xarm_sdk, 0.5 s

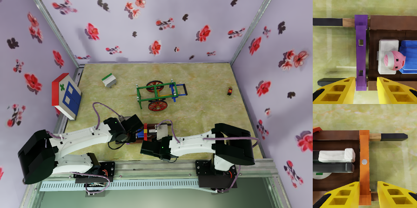R 153 -35 45, 63 2 -78, 6 -100 3, 22. L 153 142 57, 23 0 -97, 6 -100 2, 27. Camera -106 -5 847, 50 -1 -86, -1 -100 0
right.set_servo_cartesian([152.7, -34.8, 45.4, 178.0, -39.0, 4.7])
right.set_gripper_position(197)
left.set_servo_cartesian([152.5, 142.2, 57.5, 179.0, -13.3, 3.6])
left.set_gripper_position(241)

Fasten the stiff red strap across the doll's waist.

right.set_servo_cartesian([159.6, -30.3, 36.6, 180.1, -38.1, 3.3])
right.set_gripper_position(203)
left.set_servo_cartesian([151.8, 146.2, 39.8, 179.7, -12.9, 2.7])
left.set_gripper_position(237)
